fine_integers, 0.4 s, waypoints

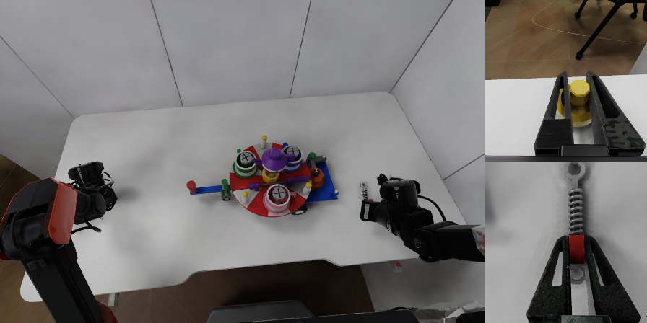R 293 -319 26, 60 -12 -79, -19 -98 0, 9. L 361 574 25, 2 97 -26, 100 -3 0, 13. Camera 73 61 688, 51 -5 -86, -9 -100 0
29257,-31865,2629,29059,-2795,9832,939,36128,57384,2545,-14196,-13827,-10912,1337

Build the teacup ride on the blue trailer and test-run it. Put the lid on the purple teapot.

29337,-31756,6565,29083,-2738,9807,0,36178,57194,6646,-14252,-13857,-10930,0
